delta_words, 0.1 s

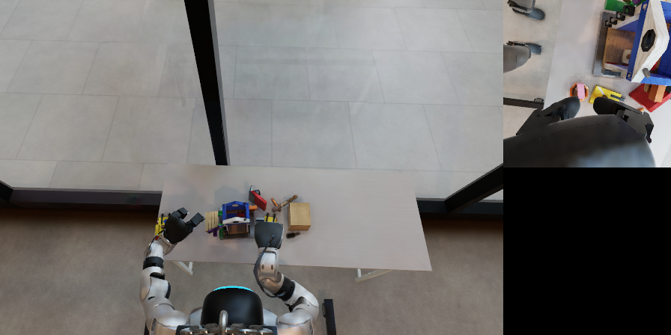R 49 968 243, -10 99 13, -20 -15 97, 17, tips -20 76 127, -20 98 122, -51 43 53. L -163 1007 311, 62 57 55, 58 -79 17, 24, tips 20 65 126, 15 92 124, 47 33 51. Camera 1110, 1 89 45, 100 -2 0

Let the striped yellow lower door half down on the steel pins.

R right 17 down 25 away 18 tipnear 3 cw 10 tipleft 5 open 6t500501500i500499500 L right 0 tipaway 0 open 5t500500500i500499500
